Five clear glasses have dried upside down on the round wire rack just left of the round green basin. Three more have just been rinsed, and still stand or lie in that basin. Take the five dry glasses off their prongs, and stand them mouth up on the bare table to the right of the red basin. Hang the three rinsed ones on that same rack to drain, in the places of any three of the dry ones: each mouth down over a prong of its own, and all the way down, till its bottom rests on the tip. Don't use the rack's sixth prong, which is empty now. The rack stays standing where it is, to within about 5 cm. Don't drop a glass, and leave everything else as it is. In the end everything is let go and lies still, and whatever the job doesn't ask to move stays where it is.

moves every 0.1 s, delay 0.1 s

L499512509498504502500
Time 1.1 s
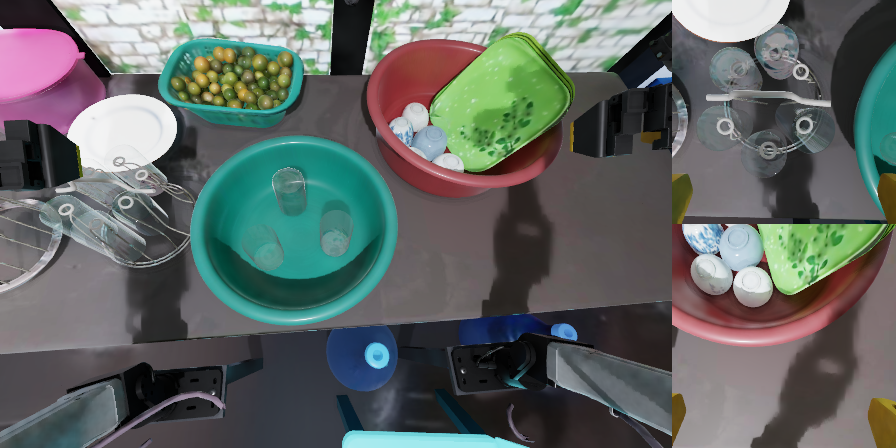C566 R590567314498588547599496513094 L419572298495590544599499513094

L499524518497508504500
L498525518496509504500
L499524518495510504500
L498520520497511505500
L498521524496511505500
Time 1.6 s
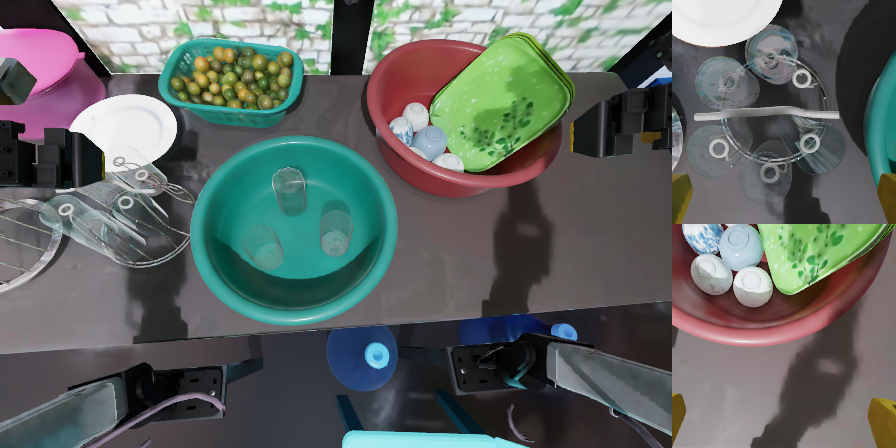C566 R590567314498588547599496513094 L418581304496591541600502504094

L497523524494511505500
L496522527493511505492
L496519529493511504492
L495511534492509504488
L493504537492508503492
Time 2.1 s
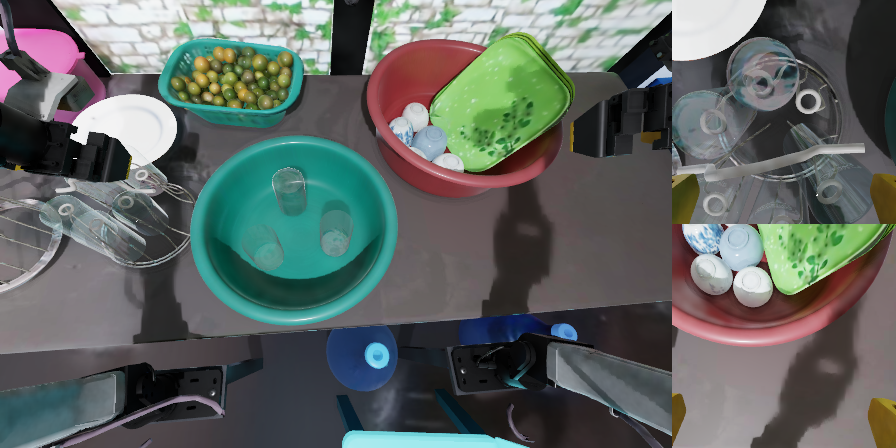C566 R590567314498588547599496513094 L417593313498596527600504492083

L495498527496506503500
L495499524495504502490
L496497521493503501490
L495498525494502501495
L496500521496502501500
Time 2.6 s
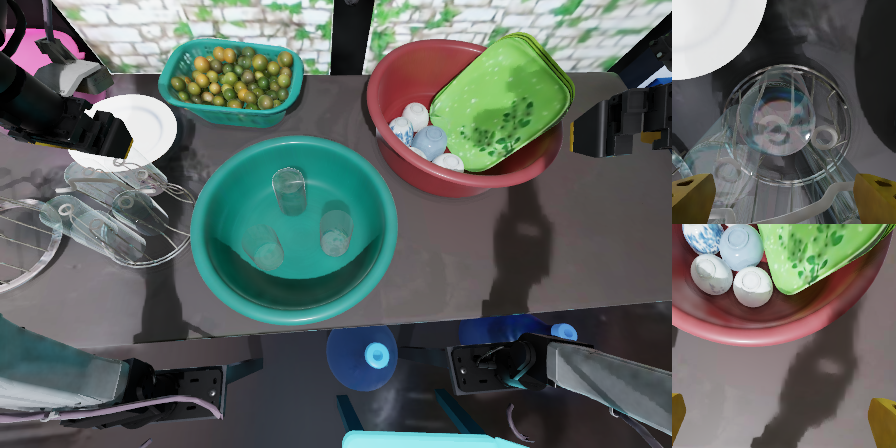C566 R590567314498588547599496513094 L415595321500599514599502488070

L498501514498502501500
L499501509499501501500
L500503506498501501500
L501504506
L501505506498501501500
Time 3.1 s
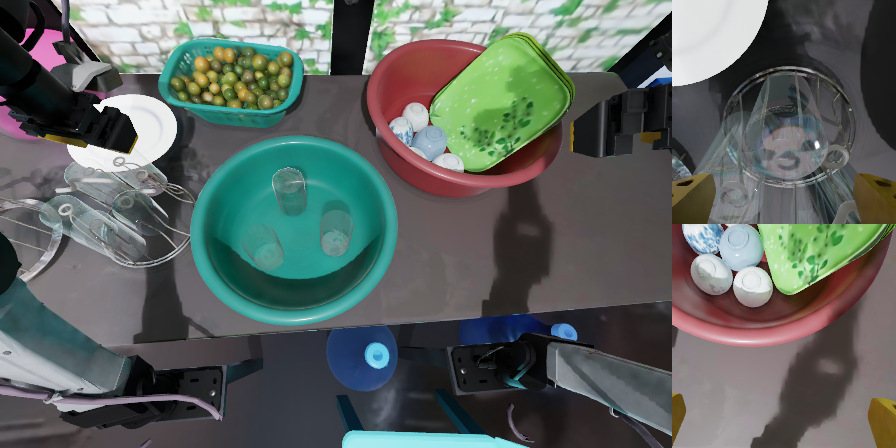C566 R590567314498588547599496513094 L414599324500600507599501487070

L501504505
L500505505498501500500
L500502505
L500500505
L500497505
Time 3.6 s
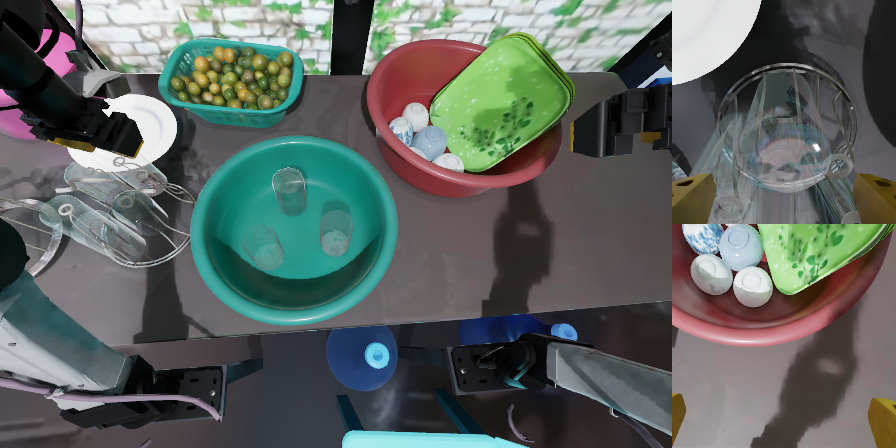C566 R590567314498588547599496513094 L414601324501600503599500487070

L500495505
L500495505
L500495505
L500496504
L501499502
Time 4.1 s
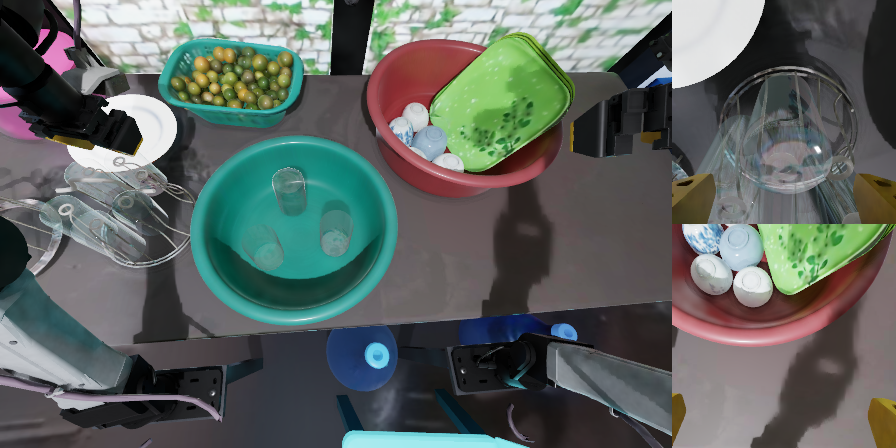C566 R590567314498588547599496513094 L414600325500600504599500487070

hold
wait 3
L500506501
L501512501
L501517501
L502519497
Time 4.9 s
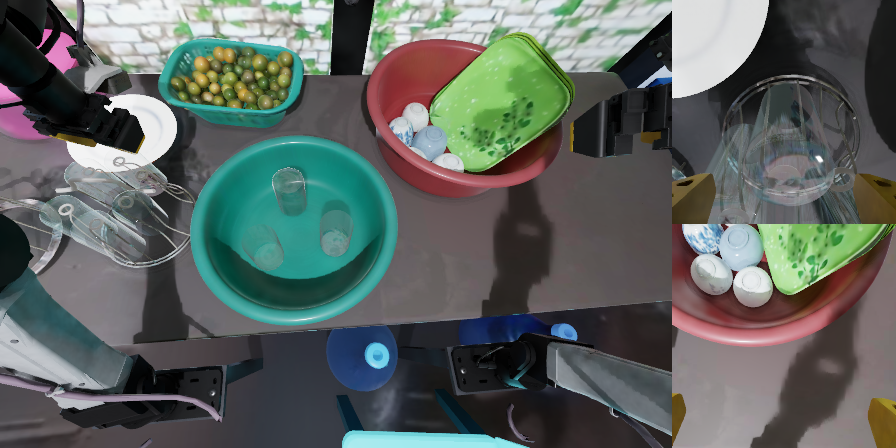C566 R590567314498588547599496513094 L414602327500600506599501486070

L501511496
L501509496
L501509496
L501509496
L501508496
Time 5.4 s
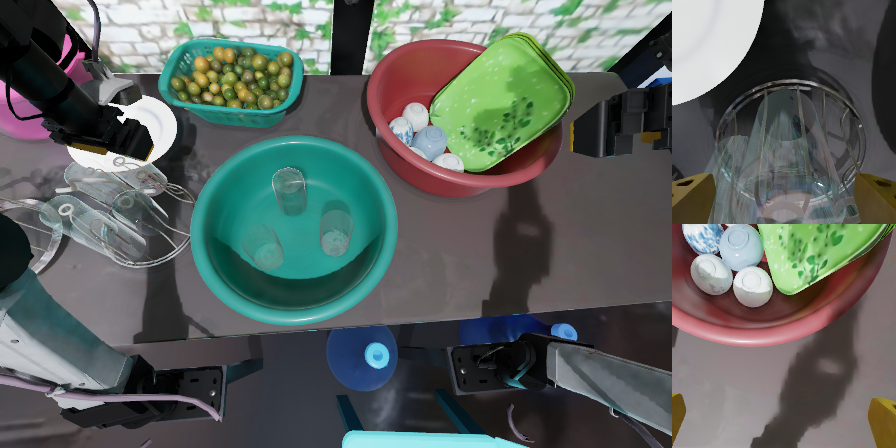C566 R590567314498588547599496513094 L414608327500600504599500486070

L501506497
L501507497
L501505496
L501502496
L501500495
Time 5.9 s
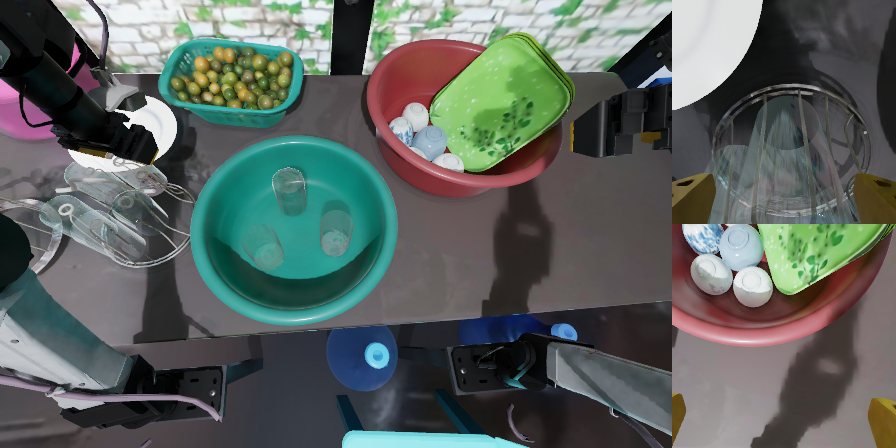C566 R590567314498588547599496513094 L414611328500600504599500486070

L501499496
L501499496
L501499496
L501497497
L501495498
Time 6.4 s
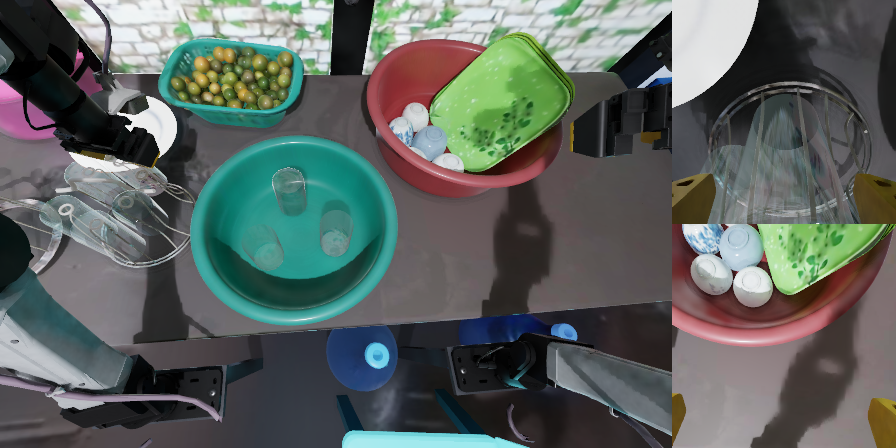C566 R590567314498588547599496513094 L414612327501600502599500486070

L501494499
L500495499
L500498500
hold
hold
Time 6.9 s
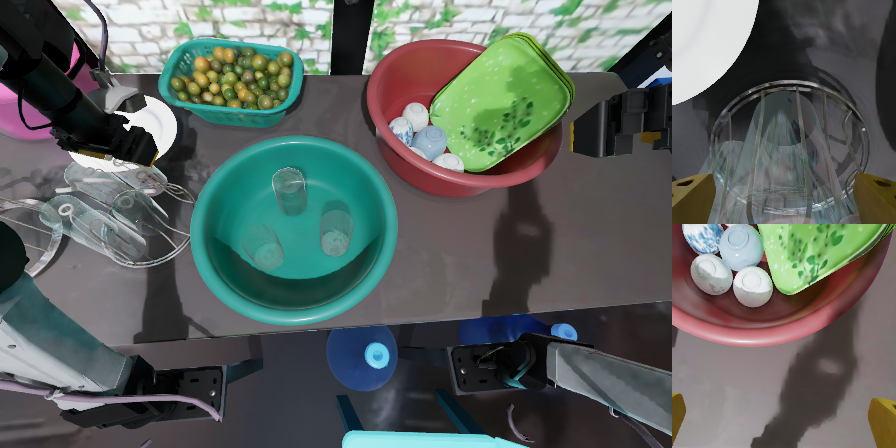C566 R590567314498588547599496513094 L414611327500600504599500485070

hold
L500501500500500501471
L500501500500500501471
L500501499500500500487
L500500500500499500487
L500500500500499500487
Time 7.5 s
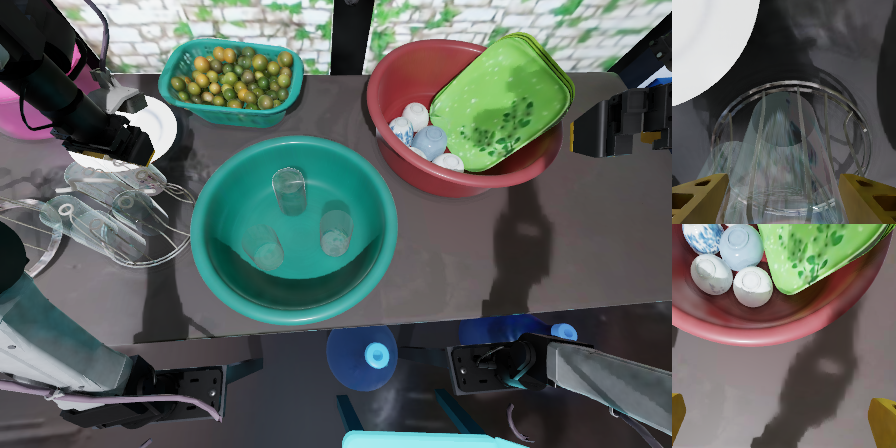C566 R590567314498588547599496513094 L414611327500600505599501485055

R498501500501501503500 L499490500502499501490
R495503499501502507500 L499479501504500502490
R493504499502503510500 L499468500506500504490
R490501499503504513500 L499457501509500505490
R488498499504504514500 L500450501512500506490
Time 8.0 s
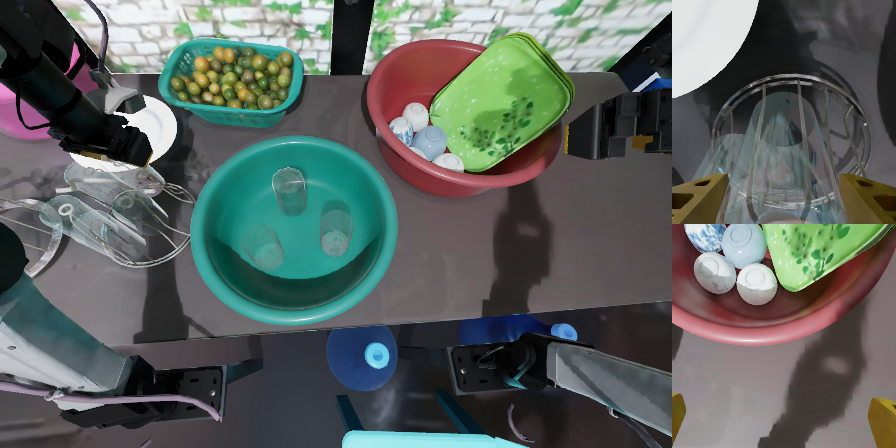C566 R589569314494589546599501511094 L414609325498600503599502486055

R487498499504504515500 L501449500513500506490
R487499499504504516500 L503452497512500505490
R487499499504504516500 L503455496511499505490
R486499499504503516500 L504456494510499505490
R486498499504503516500 L506456492510499505490
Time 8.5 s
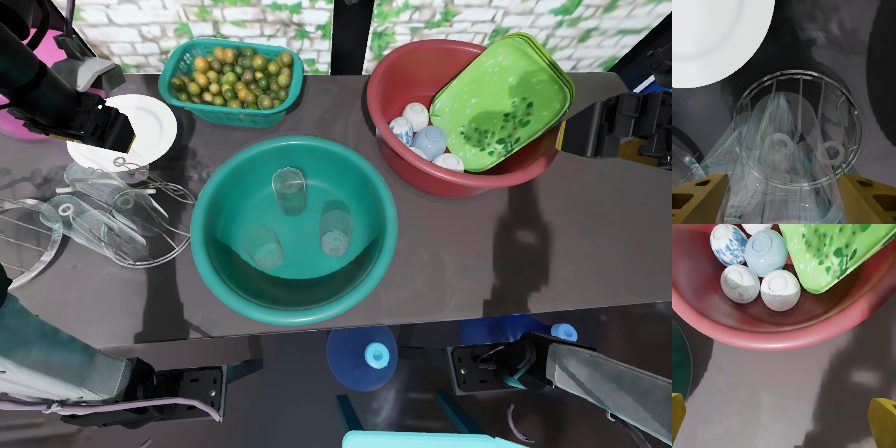C566 R586571313482585549598518505094 L415594323492599514598510486055

R486498499504503516500 L507453490514500505490
R486498500503503517500 L507450488517499504490
R485498499503503517500 L514460489517499499490
R485498499503502517500 L522475490514500494490
R484498499503502518500 L533493494510501487490
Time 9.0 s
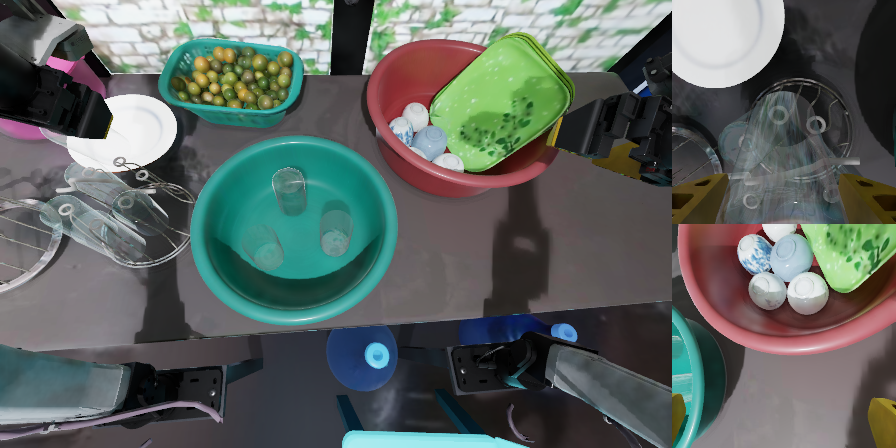C566 R583573313469580552593536500094 L420578318488594533598516489055

R484498499503503519500 L542502496509502482490
R486498499502502516500 L538501498507502482490
R485497498501502517500 L542498496507503480490
R484497499502502518500 L545497498508503479490
R486497498502502516500 L541497497507503481490
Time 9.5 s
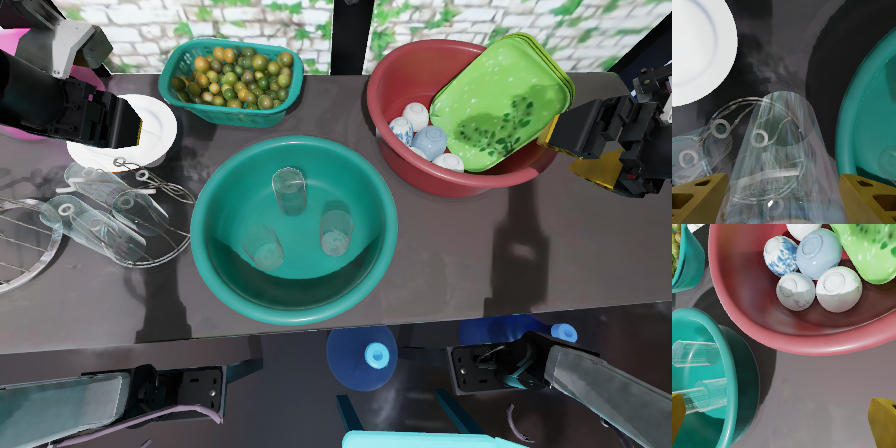C566 R579575313457573554585552497094 L434580317507590542599499487055

R486497497501501517500 L543497495506504480490
R485497498501501518500 L545497496506504479490
R486497499501501516500 L540496496504504481490
R485497498501501517500 L543496495503505479490
R485497497501501518500 L545496495504505478490
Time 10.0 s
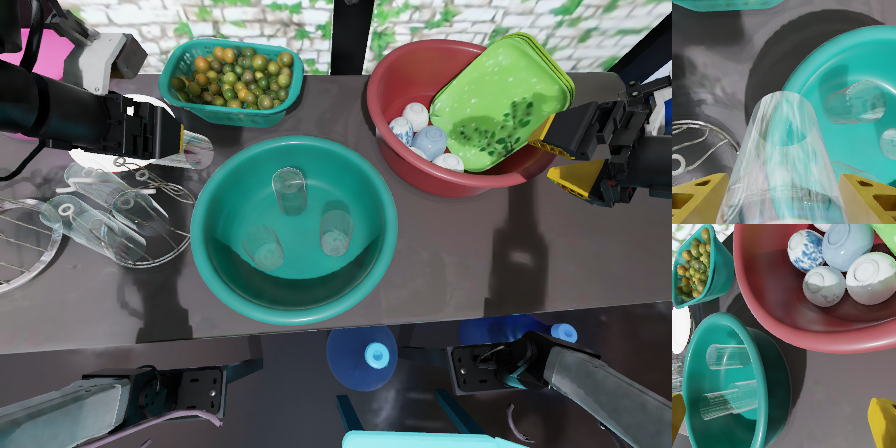C566 R575577313448565555576565495094 L448580315525584548597481482055

R486497497500500516500 L541495494503505480490
R486497497499500517500 L543495492502506479490
R485497498500500518500 L545494494503507478490
R486496496500500516500 L541495493501507481490
R485496495499499517494 L542495491500508480490
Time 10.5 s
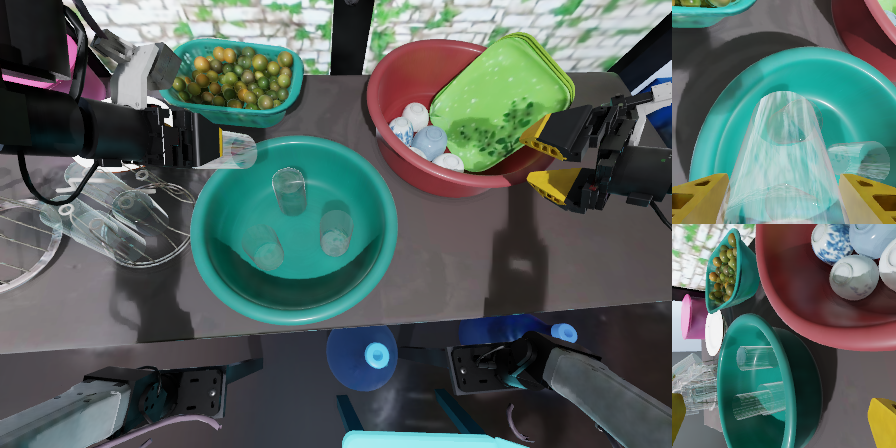C566 R572579313438555556562578493094 L463580314545573551589462475055

R485496496499498518494 L545494492500508479490
R486497496498498516500 L540493491500508481490
R485498495497498517500 L541494489498509481490
R484497496498497518500 L543494490499510480490
R485497495498497516500 L539493490499509482490
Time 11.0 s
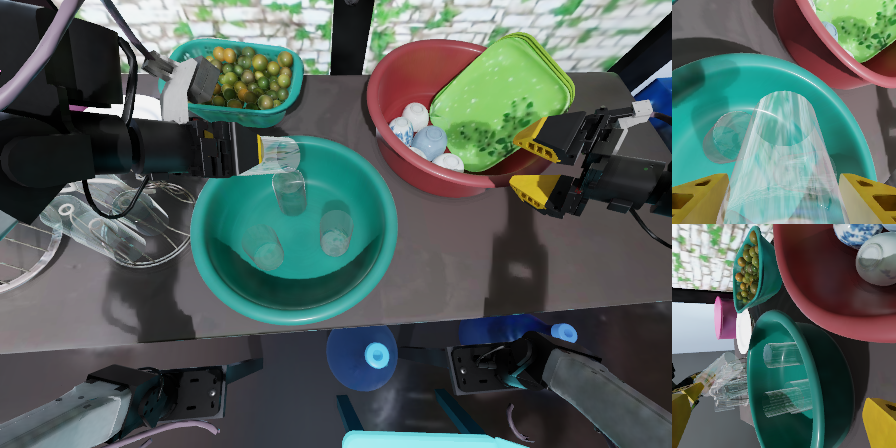C566 R568581313429543556546588491089 L479580313565559548576445465055

R484497494496496517500 L540495488497510481490
R482497493496495518500 L542494489497511480490
R483497493497495516500 L537494489496511483490
R483498492495495516495 L535498488494511484490
R483497492496494515495 L535501491495511485490
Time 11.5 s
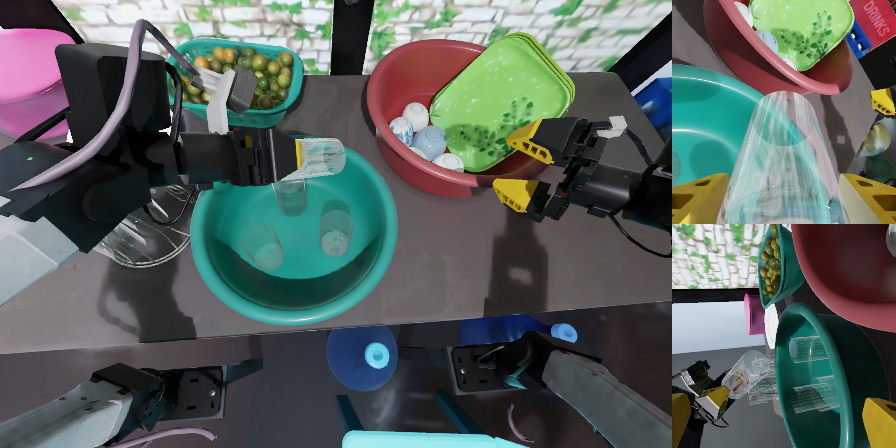C566 R565583313422531554530595489086 L492577310581542542558431456055

R481498492495493516500 L538505491494512485490
R480499491494493516500 L539507490492513485490
R476499490493493516500 L541507490492514484490
R474499490493493515500 L542507490492515484490
R477500490492494513500 L536508490491513487490
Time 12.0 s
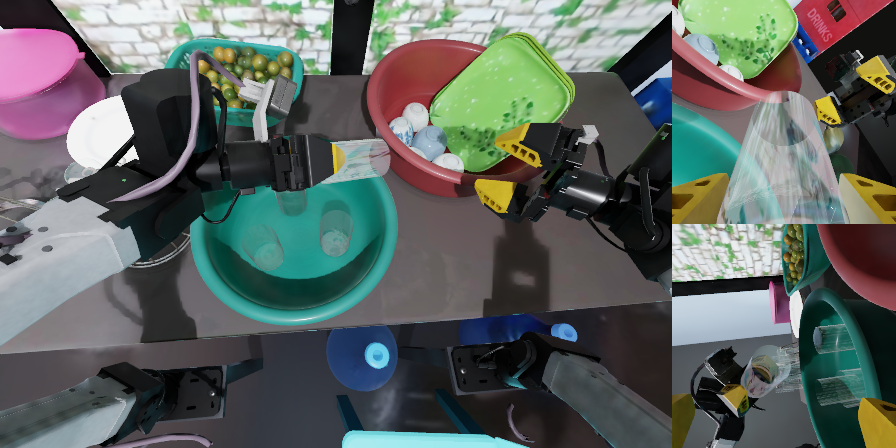C566 R558583313415518549516598491084 L507576308593522530535422448055

R480500491491496511500 L531510490490512490490
R483499492492497509500 L526508492492511491490
R485498494494497506500 L524506494493510492490
R491499496495499504500 L516507495494508495490
R493499498498500502500 L513505496495507496490
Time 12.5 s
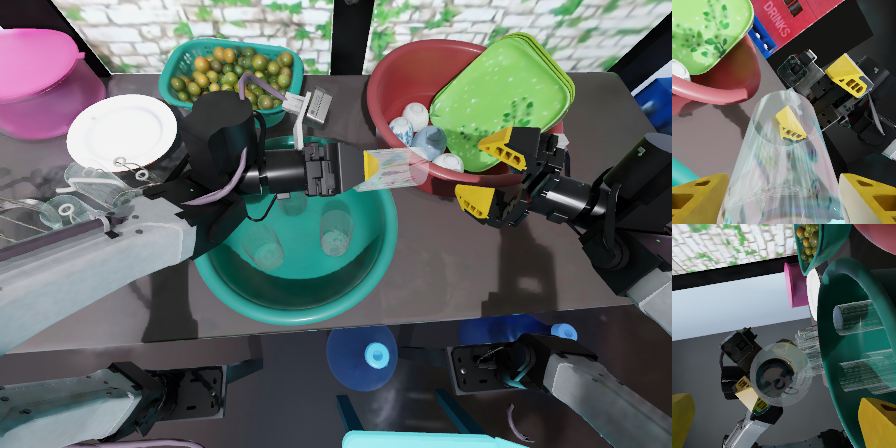C566 R552584311411513544506598484084 L516578306598511518519415450055

R493498499 L512502497497507495490
R492498499 L513502497498507495490
R493498499 L513503497497507496490
R494498499 L512502498498506497490
R494498499501500501500 L512500498499506496490
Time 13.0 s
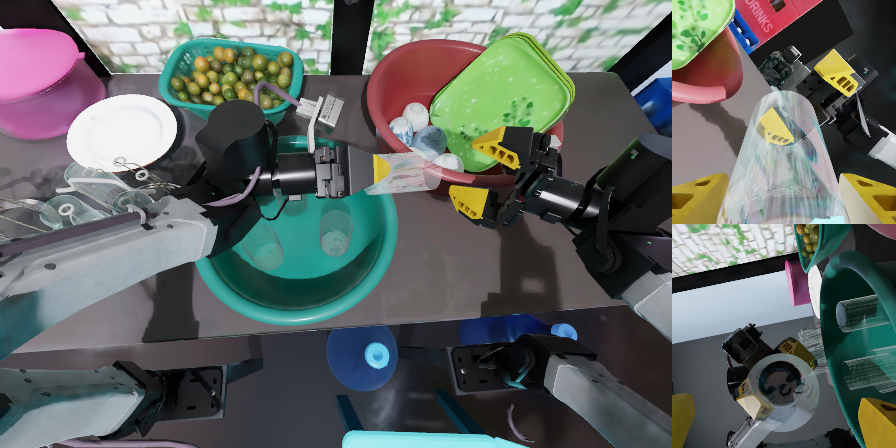C566 R550584311411512544505598482084 L519578305599505513511414451055

R494497500 L512498499500505496490
R495498499 L510498500499504497490
R497499499 L507498501499503498490
R498499499 L505497502501503498490
R498499499 L504497503501503499490
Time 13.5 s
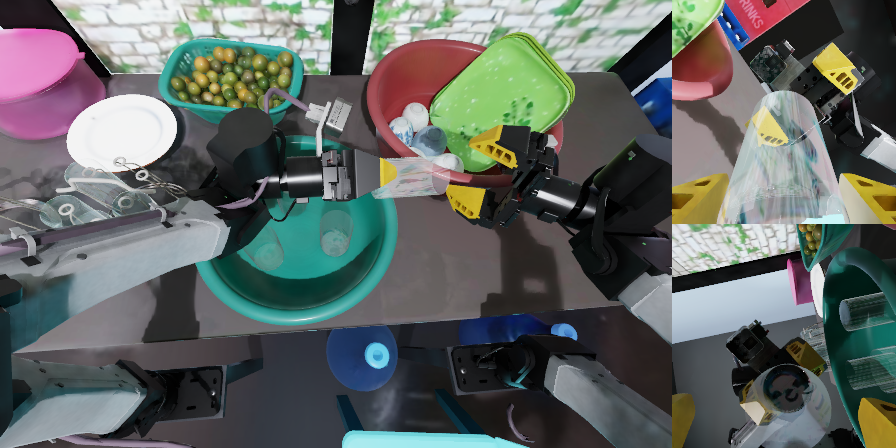C566 R549583311411511544504598482084 L521578304599502510507413452055

R498499499 L504498503
R498499499 L504497503
R498499499 L504495503
L502494503
L501495502
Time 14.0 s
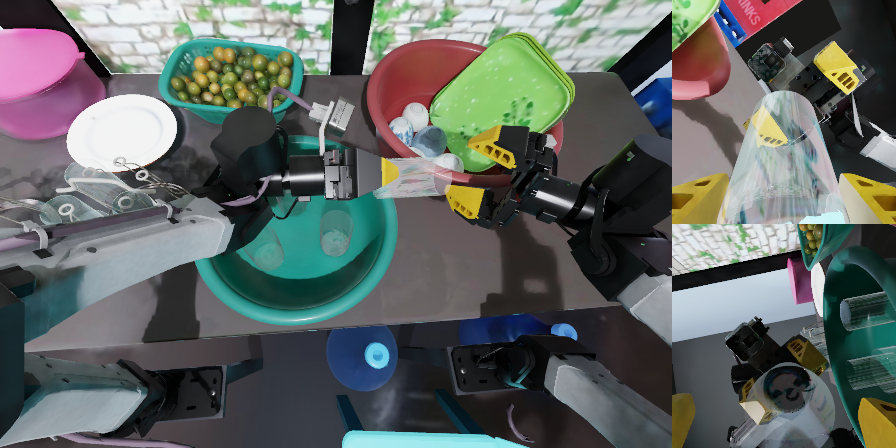C566 R548583311411511544504598483084 L522578304600501508505413451055

L501498501
hold
hold
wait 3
R491501496500500500495
R484502493500500500495
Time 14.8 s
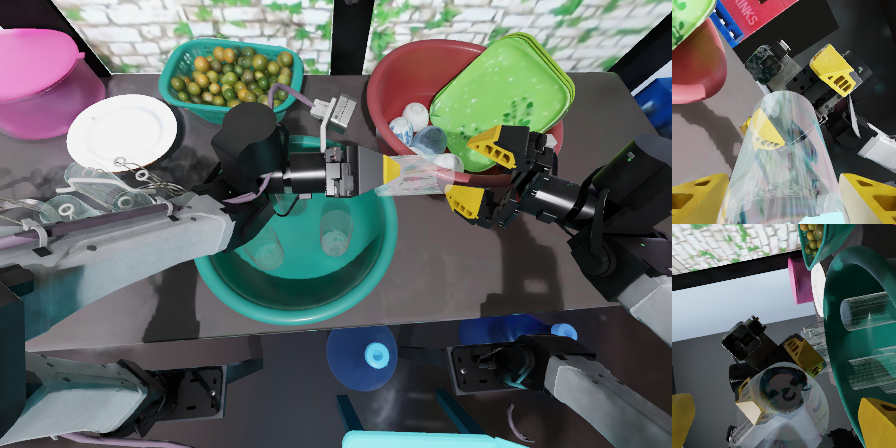C566 R547583310411511544504599484082 L522577304600501508505413451055

R484503494
R487502499
R489502503498503500500
R491501504498503500500
R495502504499503500500
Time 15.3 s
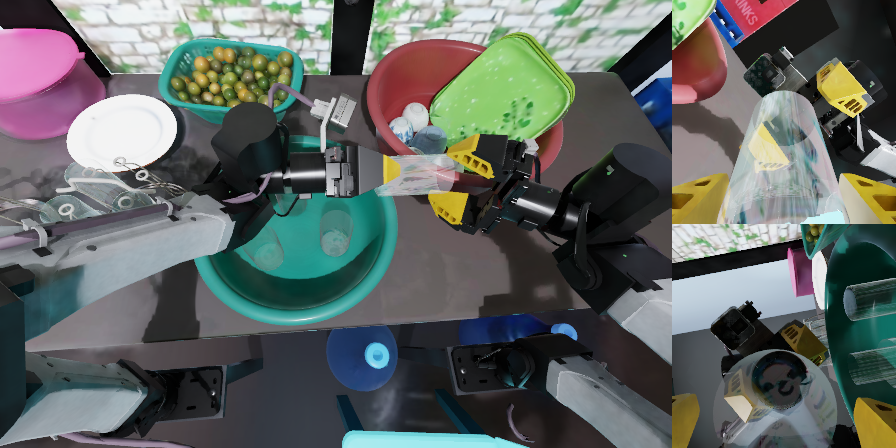C566 R540583308410511542504599484080 L522577304600501508505413451055

R496502504499503500493
R495502504499502500493
R493502504
R493502504498502500500
R495503504498503500500
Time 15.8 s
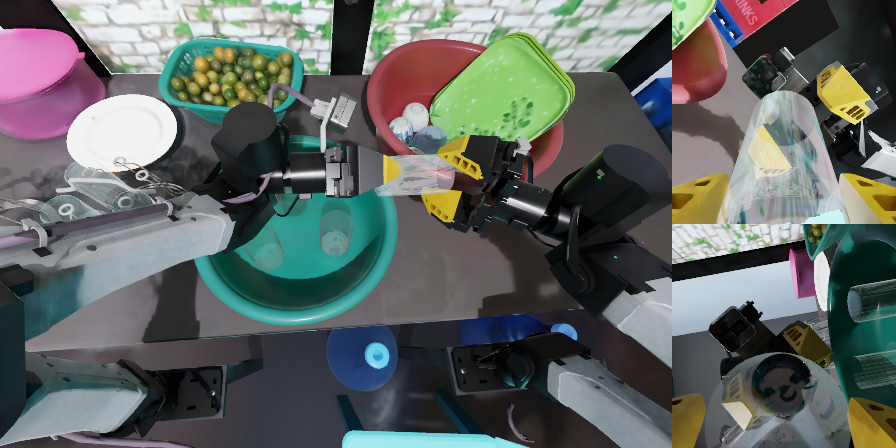C566 R537583308410510543504599485073 L522577304600501508505413451055

R498502504499503500500
R500502504
R501503503
R501502503
R500502502
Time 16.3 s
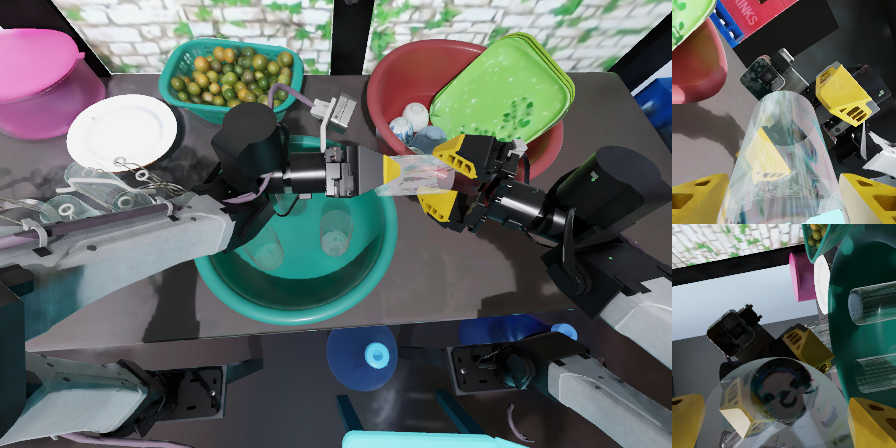C566 R536583308411510545503599484073 L522577304600501508505413451055

R500502502
hold
hold
hold
hold
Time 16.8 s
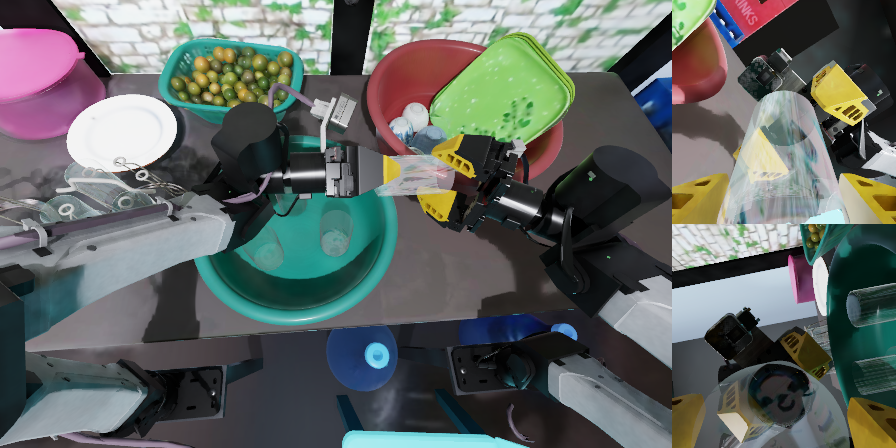C566 R536584309411511545504599483073 L522577304600501508505413451055

hold
R500499500500500500468
R500499500500500500468
R500499500500500500485
R500499500500500500487
R500499500500500500487
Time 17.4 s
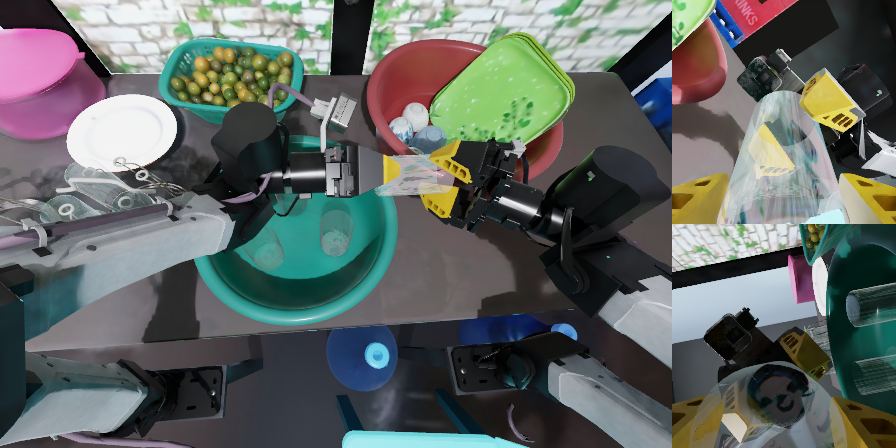C566 R536584309411511545504599483055 L522577304600501508505413451055

R500499500500500500487
L500500500500500500525
L500500500500500500525
R508498501 L495501500500499500516
R517497503501501500490 L490503499
R523496503 L486503498
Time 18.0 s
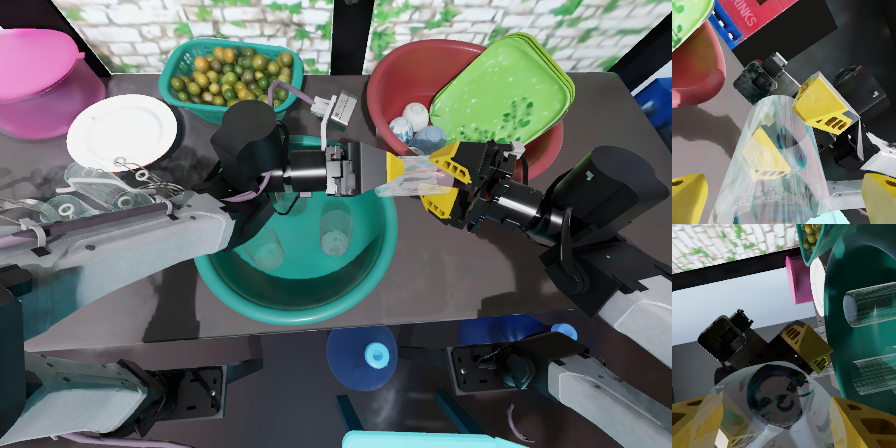C566 R538585309412513546504598480055 L522576305600500508504413450078

R524494500503499500490 L482504497
R523492497505497500490 L476504495499499502500
R524489496506496499490 L474503493499499502500
R530486495506495495490 L472503492500497506500
R535480496508494490490 L471506492499494509500
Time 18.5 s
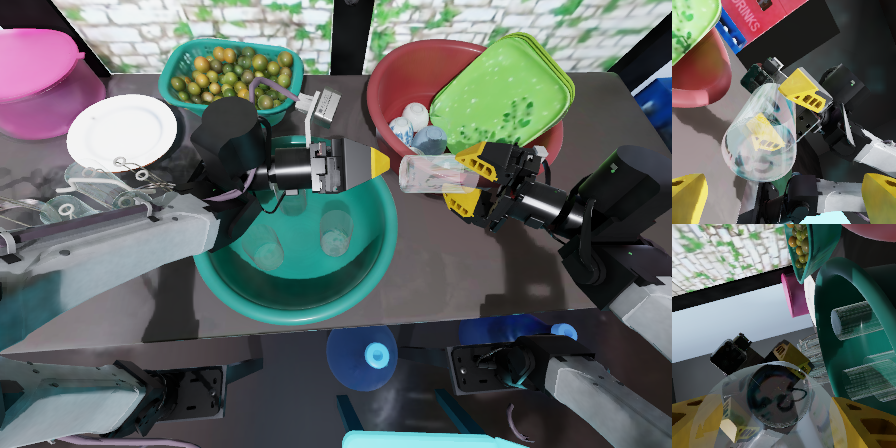C566 R549589311415517549503596473055 L517576306599502510507413451078

R538468499516493487490 L470505492501493510500
R527464501522491488490 L476503494504494507500
R528468501524490486490 L475506497504493508500
R533473501520491485490 L473512498501491511500
R531474505522492486490 L475511498501491510500
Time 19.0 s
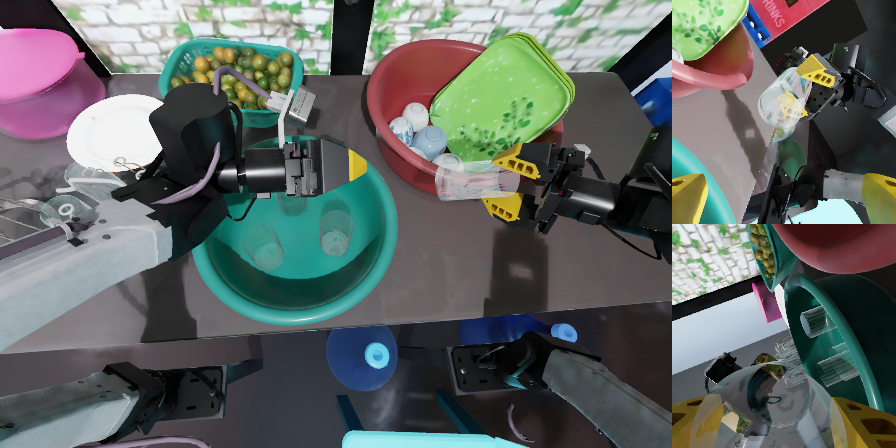C566 R565587309417535544517590461055 L508576304597516518523414455078

R534474507526492483490 L474508499503491510500
R538477505522492482490 L472509499502490512500
R534481507520494483490 L475508501502491510500
R537485510520494481490 L475503502505492510500
R539486507515495481490 L472503502504492512500
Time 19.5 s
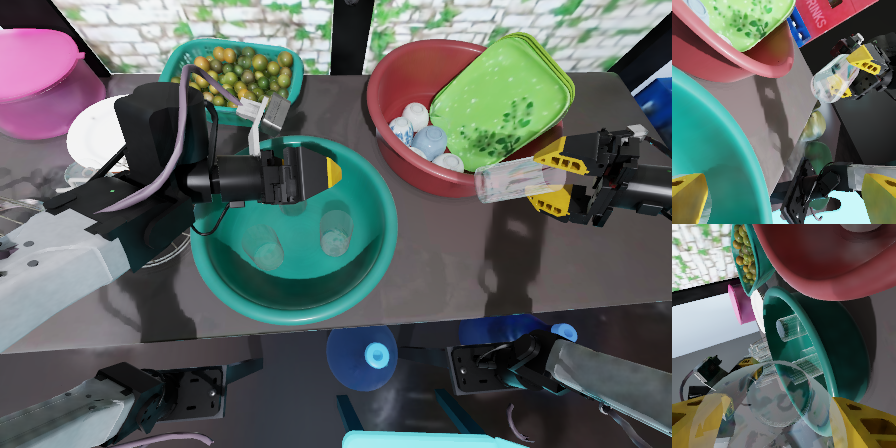C566 R578583309422545542536589471055 L500580303591531527539417460078

R534487507513496484490 L477500503504493510500
R537489509512497483490 L476495504506493510500
R540489508509498483490 L474497503504493511500
R535489508508499486490 L476498503504493510500
R536492509507499485490 L476497504505494511500
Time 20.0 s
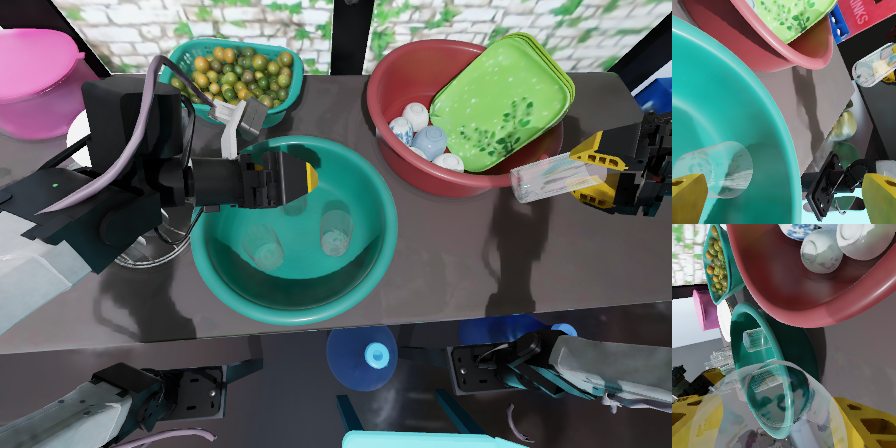C566 R593582312432559543555580477055 L492582303583545533555424465078

R539492510506499485490 L473499502503494512500
R535492510505500487490 L476498503504494510500
R536494511504500487490 L476498503504495511500
R538494512504501485490 L473499501502495513500
R535493511504501487490 L476499502502495511500
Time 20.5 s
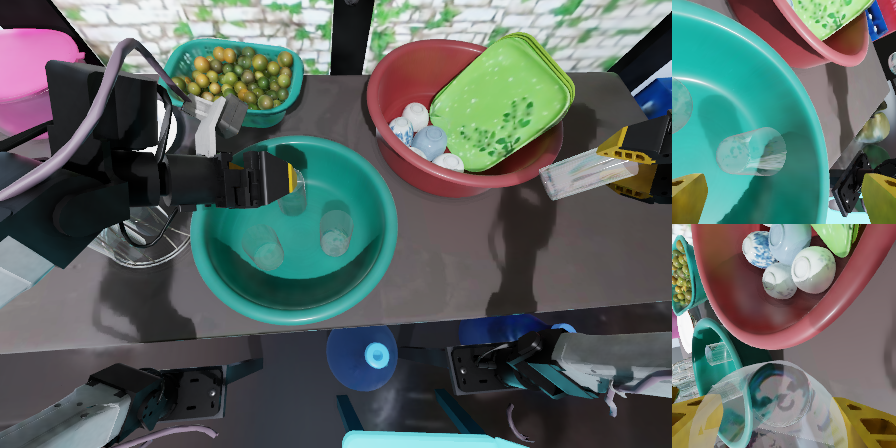C566 R606582315444571543569568478055 L484583303573558537568433471078

R536495512503502487490 L475499503503495512500
R540496516504502485490 L473501501501495513500
R535496515504502487490 L475501501502496512500
R536498516503503487490 L474500502502496513500
R538498519502504486490 L472502501500496514500
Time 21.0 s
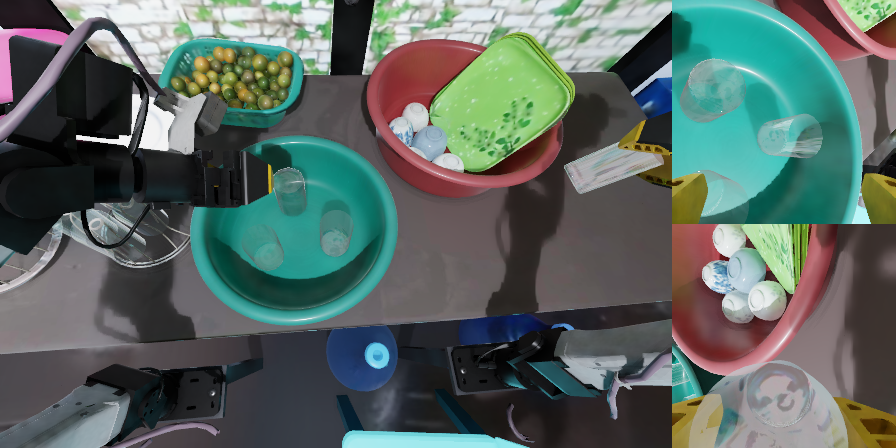C566 R618583320457579544579556476055 L477584303562568539578443474078

R543499523502504485490 L469503502499495515500
R531498516502504490490 L477504503500497512500
R529500518502505490490 L476507503499497513495
R531500522502506488490 L473509501497497514495
R536501528502506486490 L468508501496496516500
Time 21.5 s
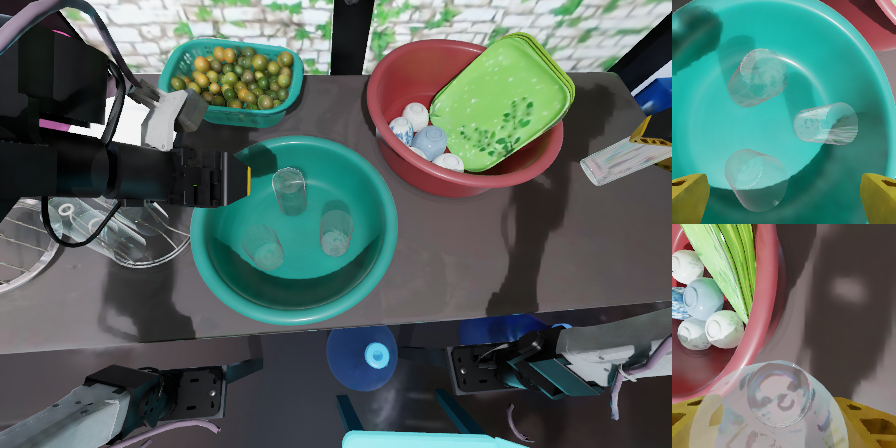C566 R630586327474585545587541474055 L468585302549578540587456478075

R525500520501505491490 L476507502498497513500
R523502522500505491490 L476507502498498513500
R525501527501506489490 L473508500495497515500
R529503535502507487490 L468508500495497517500
R521502524502506491490 L475507502497498513500
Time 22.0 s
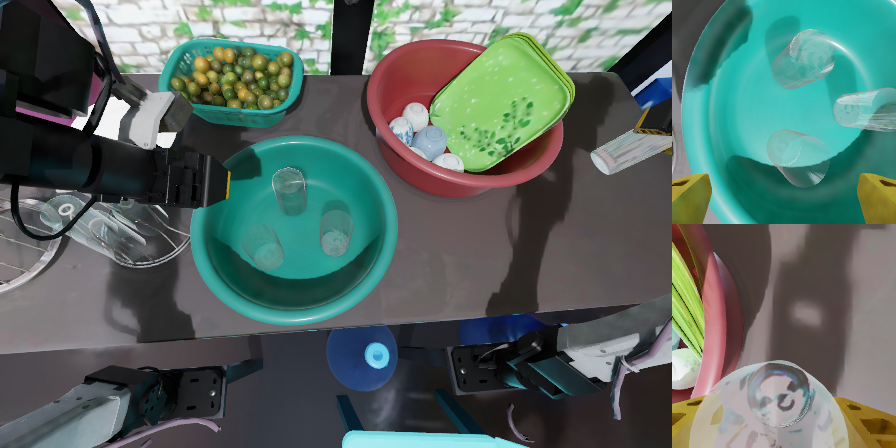C566 R642591338492589546591525467055 L459587302532588536595473483074

R519502522501506492490 L476506501497498512500
R520500524502506492490 L476507499495498512500
R522502533503506490490 L471508499494498515500
R523506536502507490490 L468508499494498517500
R519504530502507492490 L472507500495498515500
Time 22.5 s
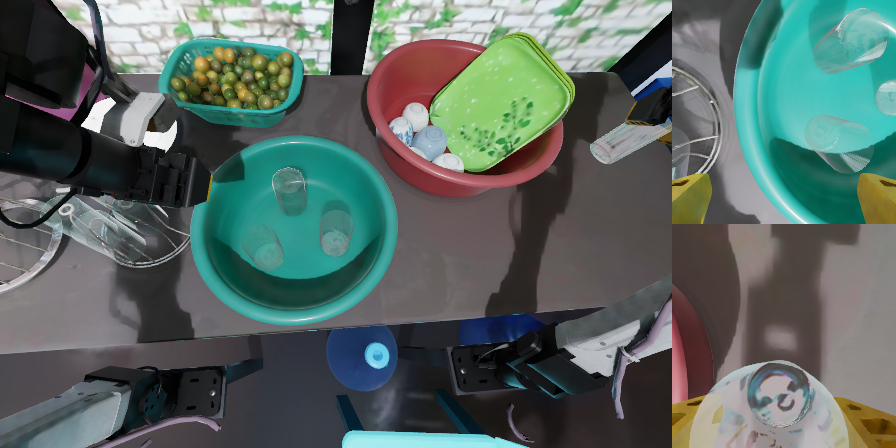C566 R648595347504589545591515463055 L451589302519593532598486485074

R519504531502508491490 L471506499494498515494
R520503533503508490490 L469507498493498517494
R518500531503507491490 L472507498494498515500
R516503528503507493490 L472506498494499515500
R516504528503508493490 L472505497494499515500
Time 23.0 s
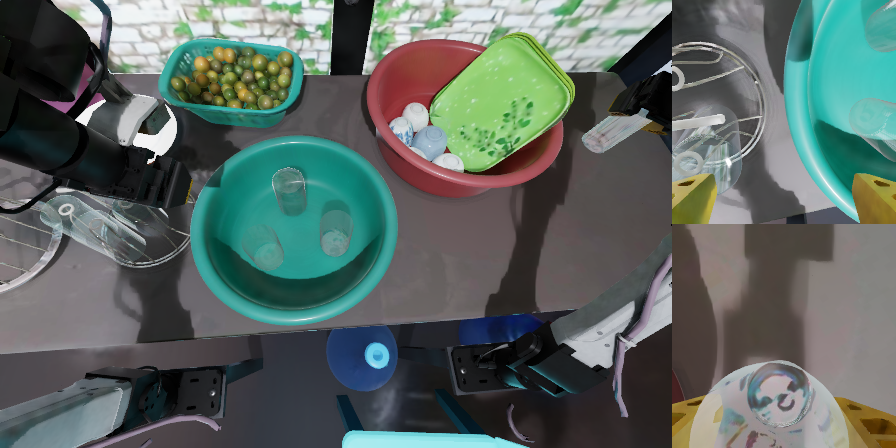C566 R654603360516589543590506456055 L442591301501597525599503485069

R516507528503508492490 L471507497493499515500
R515511526503507493490 L471509497493498515500
R511505517503505495490 L478508497494498511500
R510505513503505496490 L480509497495498509500
R510503511503504495490 L482510497495498508500
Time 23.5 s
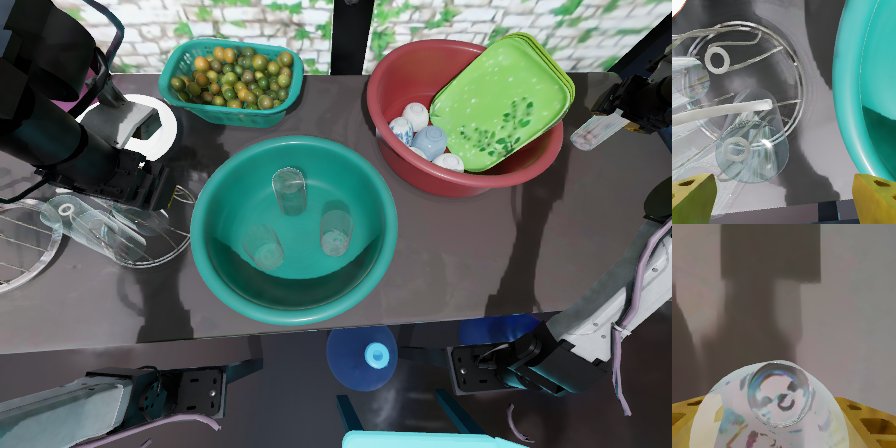C566 R657610368523588542587500451055 L435593301488597519598516485069

R509506511503504496490 L483512496495498508500
R505509507501503498490 L486512496495499506500
R503514504 L488514496495499505500
R503515503 L489516496495498504500
R503515503 L491518495495498503500
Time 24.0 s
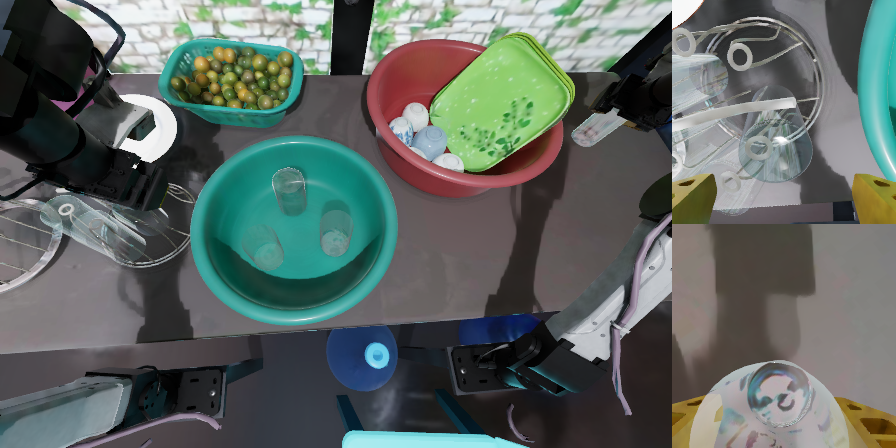C566 R659612371528585544586498449055 L431594302482596519596522484069

R502515503500502499490 L491519494495498503500
R502514502 L491518494495498503500
R501513501 L491517494495498503500
R501509502 L491516494495498503500
R502505502 L492515493495498503500
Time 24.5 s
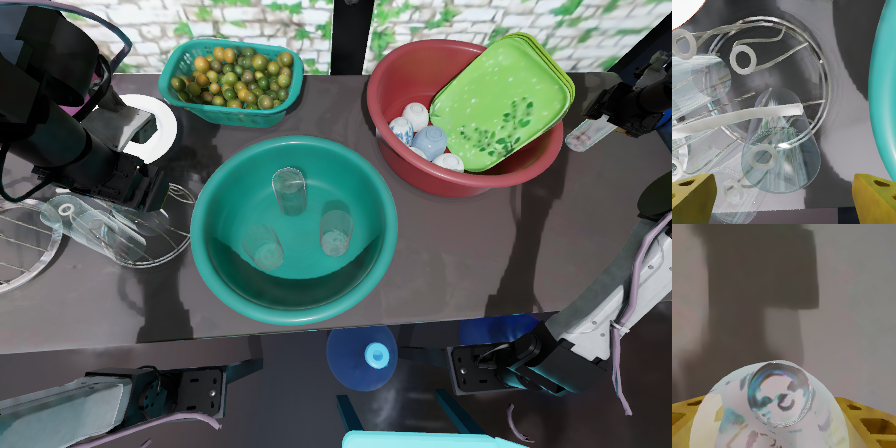C566 R659617371529585544586497448055 L430597302480596519596523484069

R501504502 L493514493495498502500
R501504501 L494513493495498502500
R501504501 L494513493495498502500
R501504501 L494513493495498502500
R501503501 L496510495496499501500
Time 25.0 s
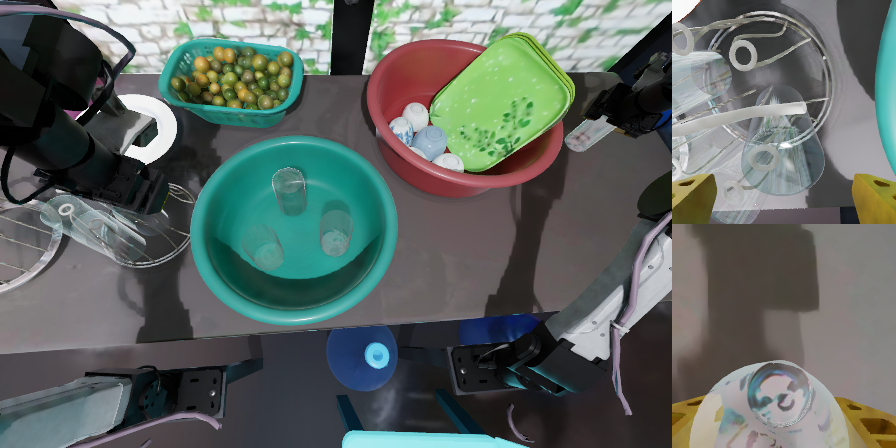C566 R660617372529585544586497448055 L429598301479596517596524484069

R501503501 L497506497
R500503501 L499503499
R500503500
hold
hold
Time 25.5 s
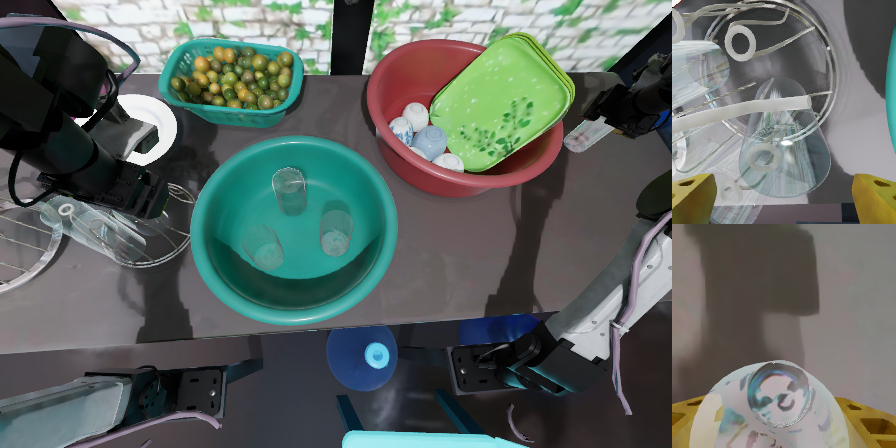C566 R660618372529585544585497448055 L428600300478597514596524484069

hold
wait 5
R500503500 L498508498501500501500
R500507500 L497515497501501502500
R499506499 L497511495
R499505499 L496506497
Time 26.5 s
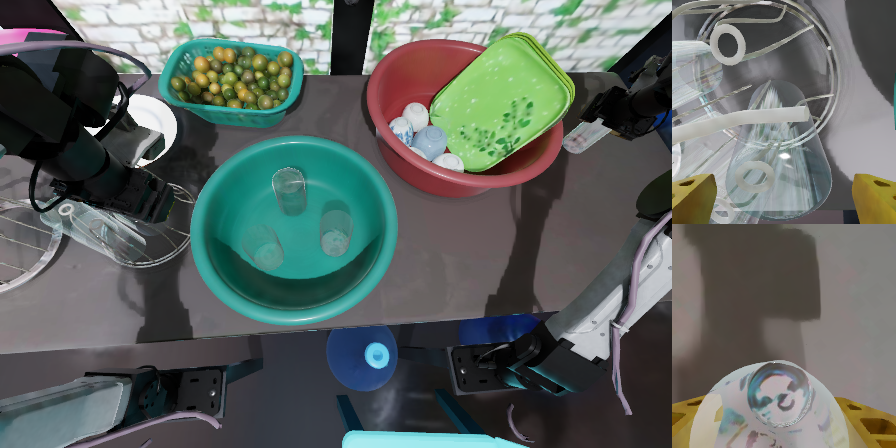C566 R660620372529585543585497447055 L428606300477597512595525483069

R500504500 L495503501504500501500
R500504500 L495505500504500501500
R500502499 L496500499503500501500
R500501499 L497498499
R500500500 L497498501503500500500
